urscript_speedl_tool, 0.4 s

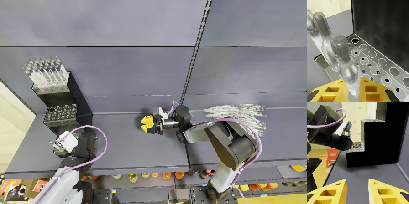R -30 619 357, -100 0 -7, -7 2 100, 20. L -375 702 287, -74 45 50, 56 0 83, 9. Camera 805, 2 78 62, 100 -3 0

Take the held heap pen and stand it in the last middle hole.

speedl(in_tool([0.000, 0.000, 0.000, 0.00, 0.00, 0.00]), a=5) # right
rq_move(201) # right
speedl(in_tool([0.000, 0.001, -0.001, 0.00, -0.01, 0.00]), a=5) # left
rq_move(188) # left
